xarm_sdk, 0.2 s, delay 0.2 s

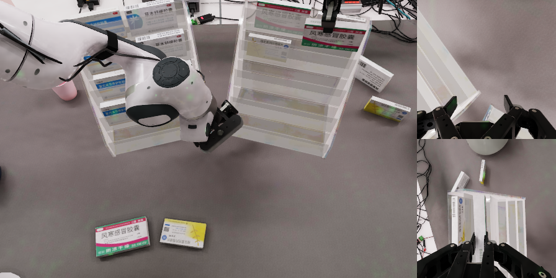R 555 -260 340, 12 -20 -97, -93 32 -18, 18. L 447 -5 55, 20 -27 -94, -53 78 -33, 88. Camera -23 2 799, 52 3 -86, 0 -100 -4
right.set_servo_cartesian([555.3, -260.0, 339.5, -169.6, -8.5, -110.2])
right.set_gripper_position(172)
left.set_servo_cartesian([446.5, -4.9, 55.2, -160.5, 0.6, -145.2])
left.set_gripper_position(848)

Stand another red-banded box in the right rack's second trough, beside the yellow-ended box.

right.set_servo_cartesian([558.1, -255.8, 306.0, -170.3, -8.9, -110.4])
right.set_gripper_position(173)
left.set_servo_cartesian([445.7, -9.5, 44.8, -160.0, -0.1, -145.2])
left.set_gripper_position(847)
